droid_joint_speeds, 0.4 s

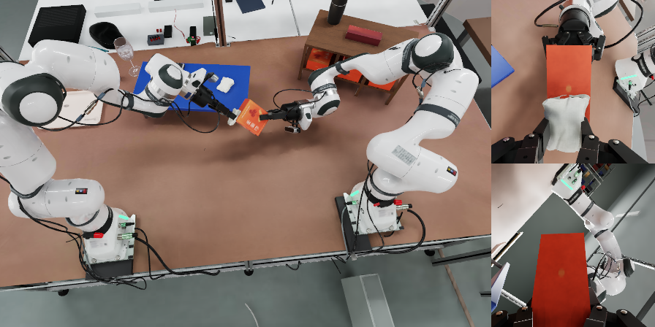R joints -39 61 54 -132 70 120 61, 348 -115 176, -22 95 22, -65 -31 69, 50. L joints -3 18 -44 -125 -63 141 59, 340 -1 212, -30 -73 -62, -66 -31 68, 37. Camera -320 -10 1136, 43 -3 -90, -10 -99 -2

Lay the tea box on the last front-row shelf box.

[0.00, 0.01, 0.00, 0.01, -0.02, 0.00, 0.02, 0.89, -0.21, 0.30, 0.14, 0.53, 0.43, -0.05, -0.42, 1.00]
